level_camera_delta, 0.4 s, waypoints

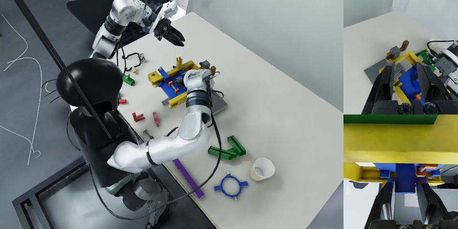R 33 589 511, -37 71 59, -84 1 -54, 26. L 36 479 584, 84 49 -23, -14 -22 -97, 30. Camera 824, 0 85 52, 100 0 0

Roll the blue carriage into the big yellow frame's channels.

R509499506501500499474 L500500500500500500501
